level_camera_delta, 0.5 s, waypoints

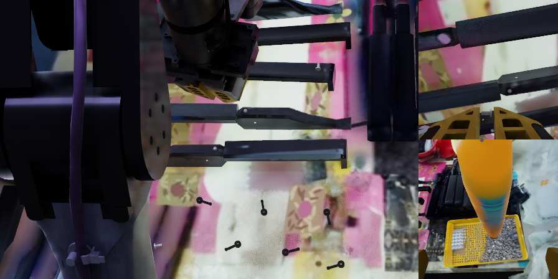R 254 402 271, 10 56 82, 99 1 -12, 93. L -108 650 522, 1 100 7, 94 2 -33, 7. Camera 714, -15 81 57, 98 18 0

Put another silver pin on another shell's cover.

R500500500 L596493566506482492496
